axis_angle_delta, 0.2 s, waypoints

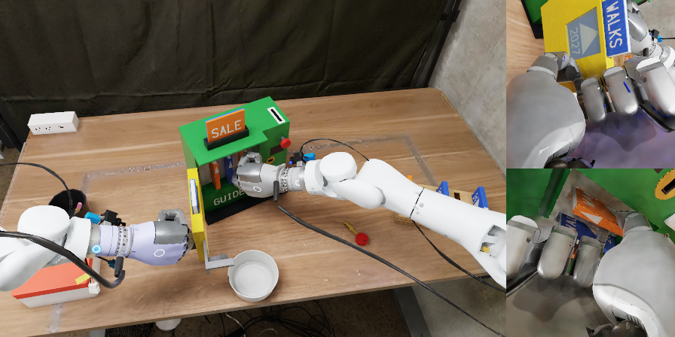R 654 -2 127, 96 9 -27, 8 -100 -5, 16, tips -60 -147 228, -56 -171 228, -30 -142 132, -9 -145 129, 10 -152 121. L 479 175 163, 83 -28 -48, -31 -95 1, 0, tips -47 170 207, -49 176 211, -24 157 120, -4 160 116, 15 165 107. Camera 35 94 876, 62 -11 -77, -18 -98 0

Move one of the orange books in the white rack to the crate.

right position: 0.6 0.2 0.2; rotation: -0.03 -0.99 0.11 0.7; gripper: 0.0; thumb: 0.2 -0.4 -0.2; index: 0.0 0.0 0.0; ring: 0.0 0.0 0.0
left position: -0.2 0.5 -0.5; rotation: 0.27 0.67 0.69 1.3; thumb: 0.0 -0.1 0.0; index: 0.0 0.0 0.0; ring: 0.0 0.0 0.0; little: 0.0 0.0 0.0
